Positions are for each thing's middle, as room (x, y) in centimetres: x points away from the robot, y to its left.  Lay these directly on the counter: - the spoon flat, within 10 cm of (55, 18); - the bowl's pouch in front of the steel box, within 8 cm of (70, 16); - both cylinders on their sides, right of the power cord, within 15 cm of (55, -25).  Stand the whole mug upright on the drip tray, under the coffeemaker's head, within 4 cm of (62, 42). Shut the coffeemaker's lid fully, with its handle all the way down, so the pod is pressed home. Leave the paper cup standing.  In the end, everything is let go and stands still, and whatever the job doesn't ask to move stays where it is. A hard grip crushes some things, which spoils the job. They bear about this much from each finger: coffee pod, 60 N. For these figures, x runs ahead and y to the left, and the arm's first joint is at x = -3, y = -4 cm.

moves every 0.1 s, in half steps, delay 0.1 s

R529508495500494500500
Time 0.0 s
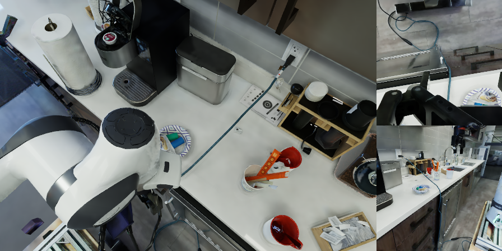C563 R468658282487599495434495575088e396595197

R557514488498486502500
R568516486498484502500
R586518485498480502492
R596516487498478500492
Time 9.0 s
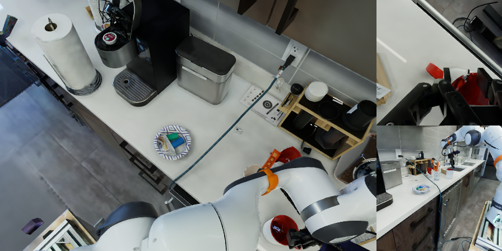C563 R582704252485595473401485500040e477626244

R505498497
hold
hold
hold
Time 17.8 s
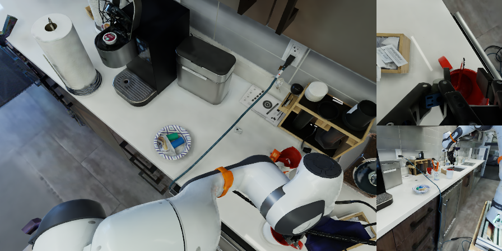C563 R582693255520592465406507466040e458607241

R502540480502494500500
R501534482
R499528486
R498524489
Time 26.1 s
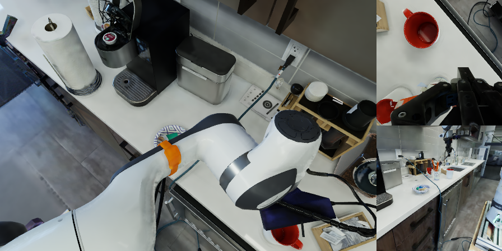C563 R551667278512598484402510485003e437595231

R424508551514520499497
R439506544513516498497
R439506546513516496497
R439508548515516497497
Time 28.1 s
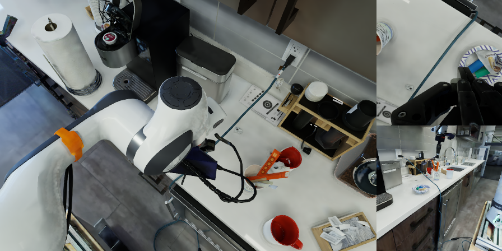C563 R502667315508599510402506519003e417590219

R437522556519520497497
R447520545514516499497
R448528543514518499497
R447534545516518499497
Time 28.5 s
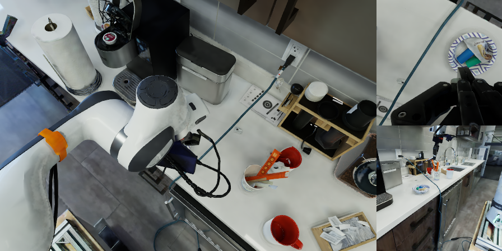C563 R493669322509598516403505526003e414590218

R442540553518520499497
R452534542516516501497
R452540540516518501497
R454546541518518501497
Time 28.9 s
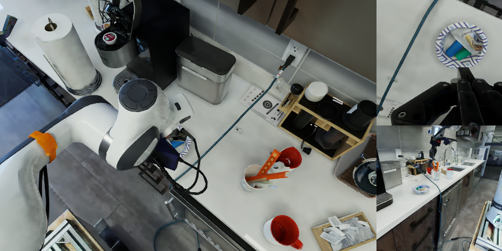C563 R485674329510597521405502532003e412590217

R449556546518520499497
R457548535514516500497
R457552537514516500497
R456556539516516501497
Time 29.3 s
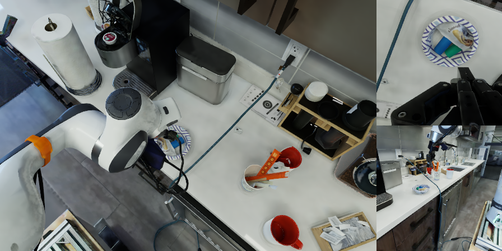C563 R477681335511596527408500539003e411590218

R453564547518518501497
R462556540516516501497
R460560542516516503497
R460562544516516503497
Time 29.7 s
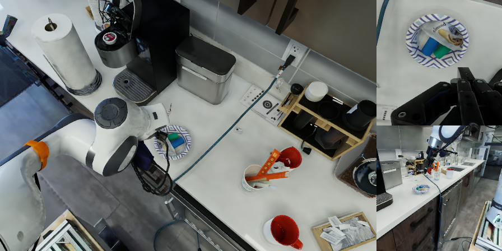C563 R471689340514594532411497545003e411590219

R455570549518516503497
R462558542514514502497
R460560544514514502497
R459562548516516501497
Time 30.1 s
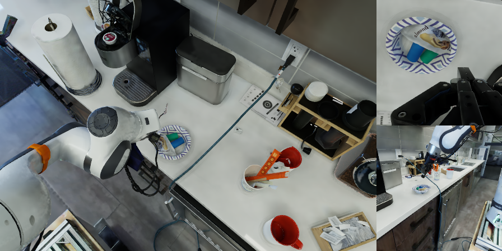C563 R464698345515592537414493550003e413590224

R454568551516516501497
R464558540512512500497
R466562541514514502497
R472558542514514500497
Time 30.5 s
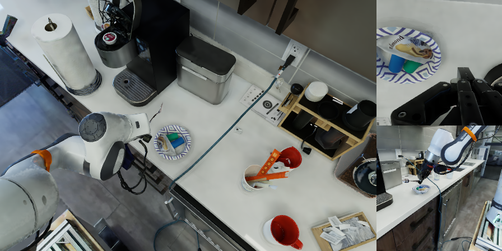C563 R457706350517589542417490555003e415591230

R475550536514512502497
R473548536513510504497
R476540534513510506497
R480530535511508506497
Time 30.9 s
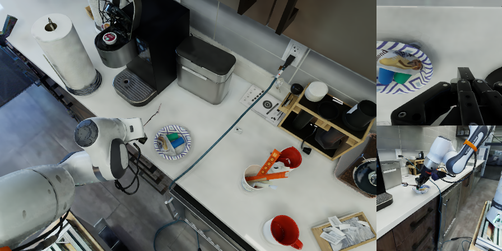C563 R453713353521587545420489559003e420592236

R481540537511508506497
R481548539509506506497
R483556538509506506497
R485552536507504507497
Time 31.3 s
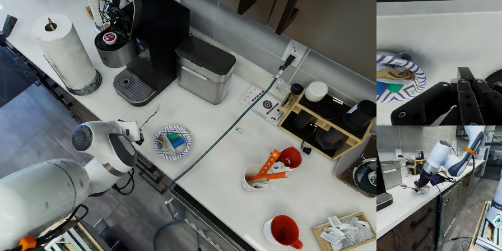C563 R450718355523585547422487561003e425594240

R488548532505502507497
R493542527503502505497
R496538522
R497536518
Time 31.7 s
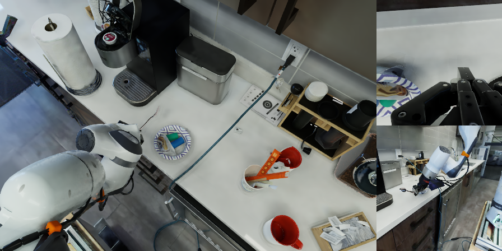C563 R449724357522585549423484562003e431597245

R499534516
R499532516
R500532514
R500530514
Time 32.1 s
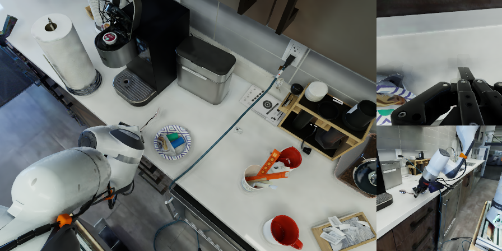C563 R448727358521584549423483562003e433598248

R500524514
R500520514
R500514512500500500533
R500512510500500500533
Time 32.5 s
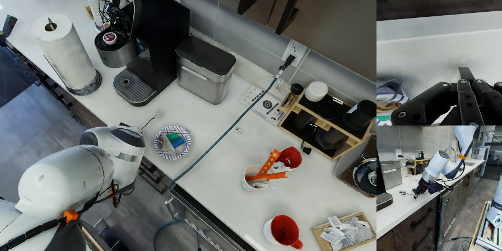C563 R448729358521585549424483562004e434599250

R500512510500500500531
R501512508500500500521
R501512508500500500511
R499510506
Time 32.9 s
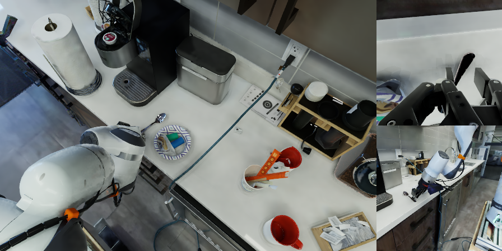C563 R448730359521584549424483562035e434600250

R499506504
hold
hold
hold
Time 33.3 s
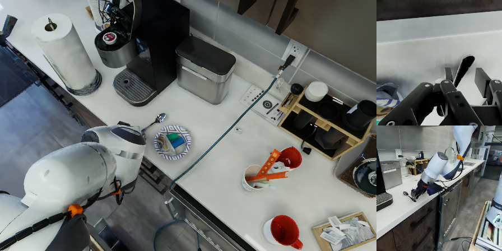C563 R448731360521585549424483562036e435600252

hold
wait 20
R500466486
R499432473
R502428476497500504500
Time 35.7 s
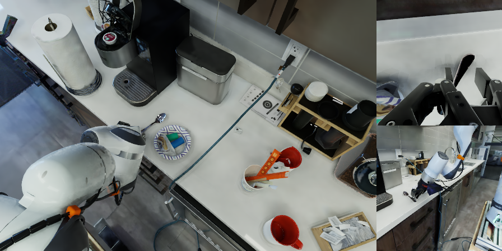C563 R448729359521585549424483563036e433600250

R510438475493500505500
R517460473490500508500
R524474478486502510500
R528482479486502510500
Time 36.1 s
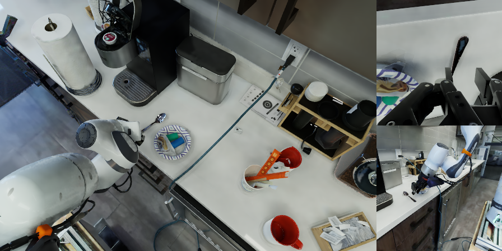C563 R449720357520587546427482565036e427595243

R524488480486500508500
R540482481479502515500
R559476478471506523500
R576472483465508528500
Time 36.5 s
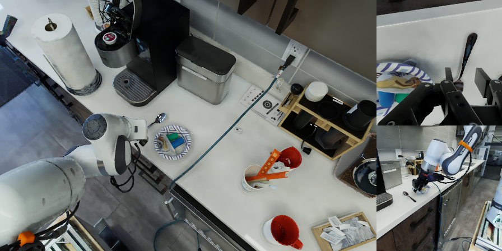C563 R454718353515592537430483570036e424594240

R585468493463508534500
R587476503465510536500
R588490508465510538500
R589504514466510543500
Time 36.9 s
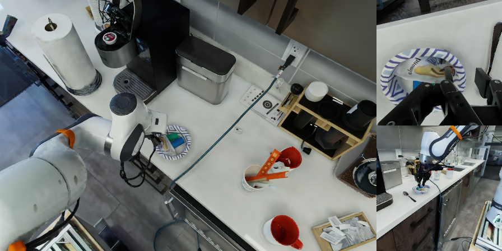C563 R466713347506598517438491578036e425594239

R588514518466512545500
R562518527477508537500
R558520531482506533500
R552520528483504529500
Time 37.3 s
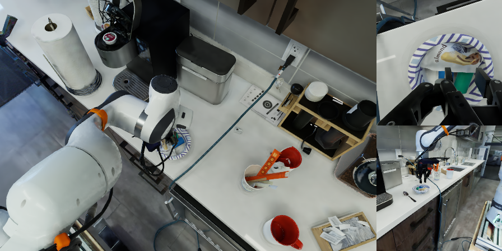C563 R478712345491600500446496584036e437598245

R551514521483504527500
R549512521486504522500
R545514520488502520500
R539514519489502516500
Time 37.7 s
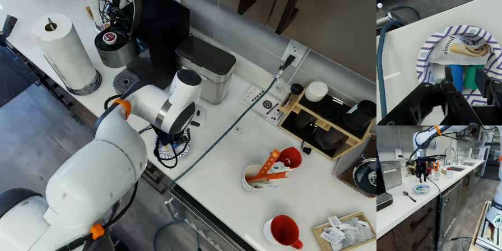C563 R484713344481598491449498586036e445604250

R535514520491502515500
R531514520492502513500
R529514517494502513500
R527514517492502513500
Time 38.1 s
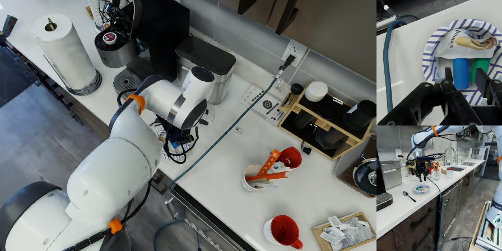C563 R488713344475596486450500587036e450608254

R527514517492502511500
R521516518494502509500
R515516519499502508500
R509516518
